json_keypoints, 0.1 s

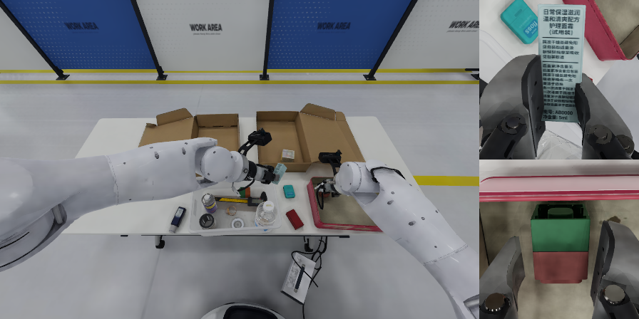R 532 -293 33, 33 -1 -94, -3 -100 0, 44. L 509 -78 171, 22 -74 -64, -56 -63 53, 18. Camera 214 24 682, 58 2 -82, 1 -100 -1
{"right": {"points": [492.3, -292.4, 145.8, 533.2, -261.3, 32.7, 531.1, -325.3, 32.5]}, "left": {"points": [482.9, 10.3, 247.5, 498.5, -90.1, 180.8, 520.1, -65.8, 160.3]}}

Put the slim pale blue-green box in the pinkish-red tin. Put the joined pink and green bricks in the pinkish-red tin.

{"right": {"points": [488.0, -298.3, 174.6, 531.7, -258.4, 65.3, 527.9, -322.6, 59.4]}, "left": {"points": [482.6, 10.0, 247.5, 499.3, -89.0, 179.7, 518.6, -67.4, 161.4]}}
